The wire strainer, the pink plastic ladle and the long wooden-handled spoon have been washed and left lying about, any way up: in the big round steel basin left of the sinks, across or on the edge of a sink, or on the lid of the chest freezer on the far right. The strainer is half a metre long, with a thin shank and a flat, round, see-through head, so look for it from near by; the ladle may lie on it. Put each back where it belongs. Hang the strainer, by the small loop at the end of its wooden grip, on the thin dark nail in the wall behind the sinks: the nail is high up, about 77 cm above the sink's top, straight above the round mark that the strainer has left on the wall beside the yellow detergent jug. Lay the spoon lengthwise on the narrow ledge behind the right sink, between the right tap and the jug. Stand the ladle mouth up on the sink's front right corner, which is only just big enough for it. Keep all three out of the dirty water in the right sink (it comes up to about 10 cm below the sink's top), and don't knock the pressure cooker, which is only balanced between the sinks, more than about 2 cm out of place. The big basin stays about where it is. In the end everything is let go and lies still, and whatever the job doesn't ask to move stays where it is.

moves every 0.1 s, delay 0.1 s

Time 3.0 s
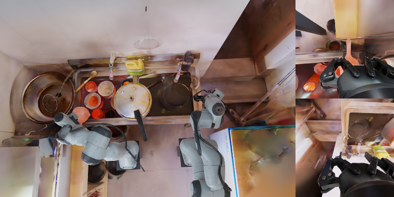C576 R578851341498589546400501495088e567805191 L324916293493599489400493502059e413781255

hold
L500512500500499502500
L500524499500499503500
L501543497499499505500
L502558494498499506500
L502560494497499506500
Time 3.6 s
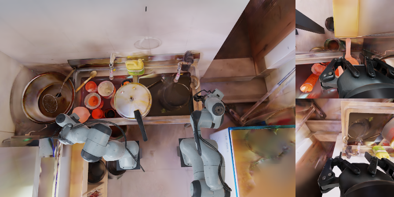C576 R578851341498589546400501495088e567805191 L323922293489599491401489501059e411782260

L501556492496499505500
L499548492496499503500
L497542492
L497534494
L496527495
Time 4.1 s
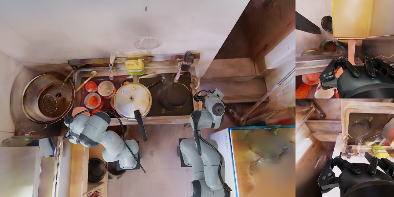C576 R578851341498589546400501495088e567805191 L323939292484598488401484500059e406789278

L497521498
L498518499
L500513500
L501510501
L502507501
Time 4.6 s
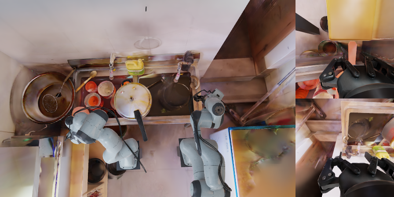C576 R578851341498589546400501495088e567805191 L322945290483598487401483500059e402793282

L502505502
L503505502
L503505501
L503504501
L501503500
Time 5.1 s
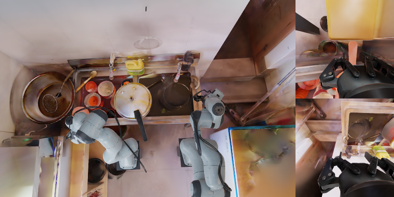C576 R578851341498589546400501495088e567805191 L322946291484598488401484500059e401794283

hold
hold
hold
hold
hold
L500500500500500500460
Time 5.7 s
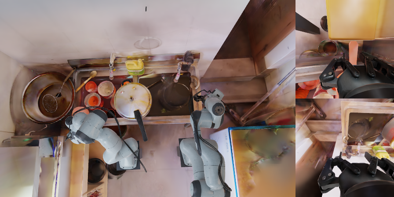C576 R578851341498589546400501495088e567805191 L322947291484598488401484500059e400794282

L500500500500500500460
L500500500500500500460
L500500500500500500460
L501500500500500500463
L501500500500500500473
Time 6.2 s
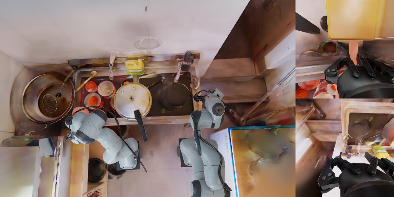C576 R578851341498589546400501495088e567805191 L322947291484598488401484500027e400794282

L501500500500500500473
L501500500500500500473
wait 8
R496501502498500506472 L501490502
R493503504495501511472 L501480504
R485505508491501522475 L501466509
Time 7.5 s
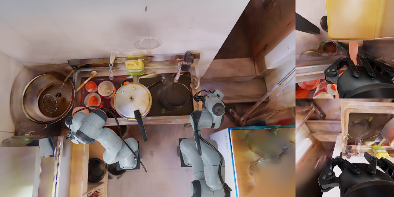C576 R578851341497589546400499496079e567804192 L322947291484598488401484500027e401793282

R479505512487501531486 L503454512
R475504516484501537500 L511436523501498497490
R474503519483501539500 L519423531501497495490
R475503520482501539500 L534418539500495490490
R475503520482500539500 L547418543500493487490
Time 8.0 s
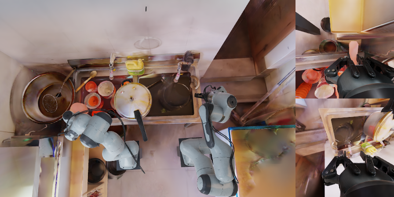C576 R570855343462586534409459503059e577797202 L323930298484598486401484502027e410787275

R476503520483500538500 L556421542499492485490
R477502521483500538500 L558423539498491484490
R478502521484500538500 L558424536496491484490
R479502521484500538500 L558425536495491485490
R479502521485500538500 L559426536495491485490
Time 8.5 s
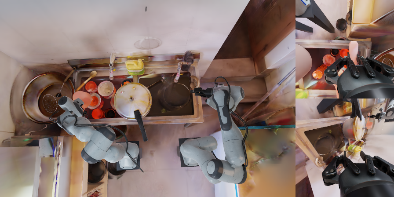C576 R560857348423562519441421519059e588788221 L344904317505598483400504494027e416780255

R480503522485501537500 L560427536495491485490
R481504522485501537500 L561429533494490485490
R481505523485501537500 L561429531493490484490
R482506523486501536500 L562430529493490484490
R483509525486501534500 L562430529493490484490
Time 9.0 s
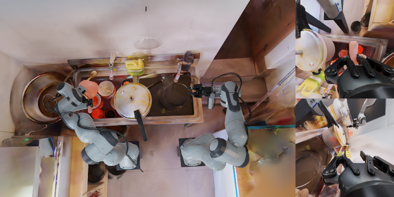C576 R550857352402516512490408539059e589783247 L369880332528594481404525485027e418780253

R486512525488501528500 L563433527492490485490
R487517524490501522500 L563435526491491485490
R490523521491500515500 L565438524491491485490
R493523516493500510500 L566440523491491485490
R499514510497500506500 L568442521490491484490
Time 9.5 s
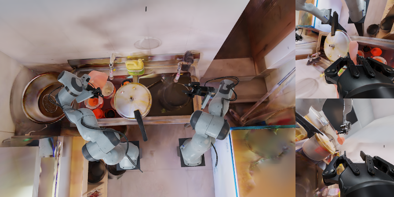C576 R543859358403481514524418553059e568784282 L397857344551584480415546475027e419780256

R504503507499500504500 L570443519490491484490
R506496505 L572446516490491484490
R506493505 L574448513490491484490
R504493504 L577452509490491484490
R502494504 L579454505490491483490
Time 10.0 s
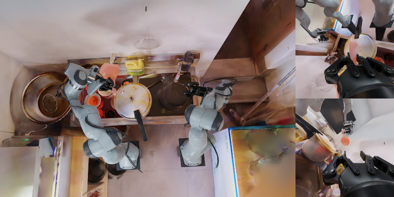C576 R543862359404479515526421555059e562788291 L427837354572567481432563463027e421780258

R501496503 L583457499490491482490
R500498502 L585460495491490482490
L587467492491489482490
L588471489492489482490
L589477484491489481490
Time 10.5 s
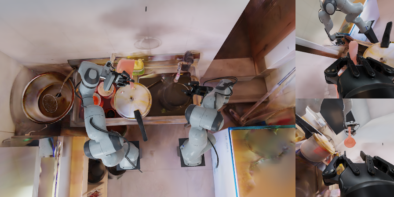C576 R544861360404477515527420554059e563789291 L461822358588545483453574452027e423779253

L590481481491489481490
L589488478491489481490
L589492476491489482490
L584498474492490483490
L579501473492491484490
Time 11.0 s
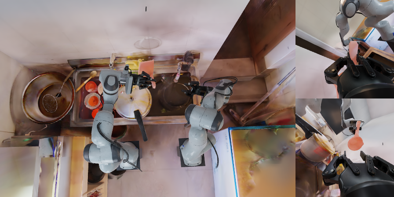C576 R544861360404477515527420554059e562789292 L499817355598520491479579442027e423779244

L566503475494492486490
L554504478496493488490
L537503483497495491490
L525501487498496494490
L511498492499497497490
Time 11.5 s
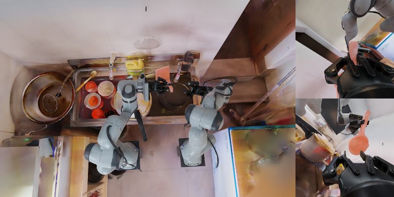C576 R544861360404477515527420554059e562789292 L524819348600502499498576436027e424779240

L503495495
L498494496
L497493496
L498494495
L498494495
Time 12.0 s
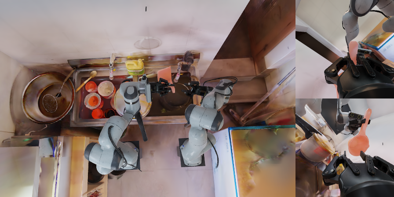C576 R544861360404477515527420554059e562789292 L526819348600500500500576435027e424779240

L498495496
L499496497
L499498498
hold
hold
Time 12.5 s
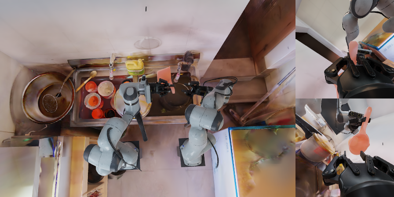C576 R544861360404477515527421554059e562789292 L526818346600500501501577436027e423779238

hold
hold
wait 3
R488497502
R476495504501499500500
R457491506501498501500
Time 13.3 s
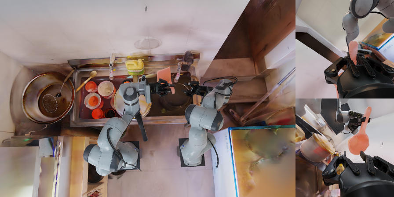C576 R543861360404477515527421554059e562788291 L526818346600500501501576435027e423779238

R441490508501497501500
R440490506
R446490504
R457491501
R465491500
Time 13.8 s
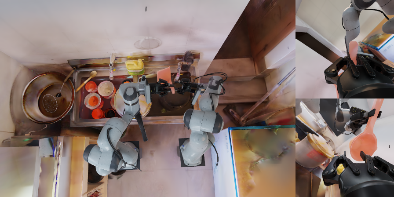C576 R525857364403476510525420554059e561786286 L526818346600500501501576435027e423779238

R472492499
R476493499
R480495498
R482497498
R487500497
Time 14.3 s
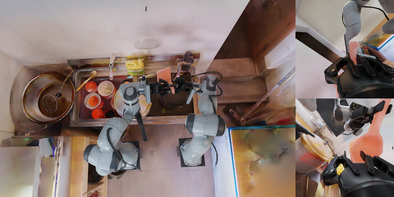C576 R516854365404475510526420554059e563784281 L526818346600500501501576435027e423779238

R491502497
R494503497499501500460
R495503497499501500460
R495503497499501499460
R495504497499501499460
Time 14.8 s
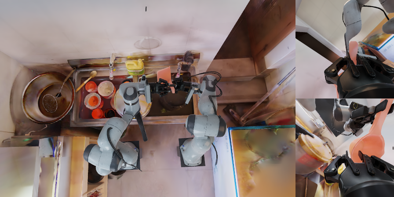C576 R514853365404475510527420554041e563783279 L526818347600500501501576435027e423779238

R496503498499501499464
R497501498500500500475
R498500499500500500485
R500499500501500500494
R500499500501500500494 L500502499
